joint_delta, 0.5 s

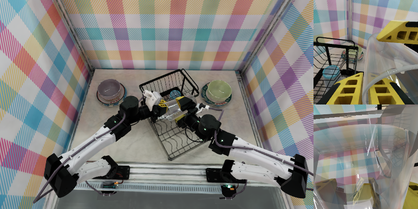R joints 60 57 43 10 21 99, 237 -26 329, 78 62 -8, -15 6 -99, 81. L joints -41 60 49 2 21 -4, 242 20 328, 46 -87 -16, -86 -48 15, 4. Camera -148 49 962, 53 2 -85, 3 -100 -1

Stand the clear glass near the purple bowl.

R527449465448537493512 L503495505523509536496
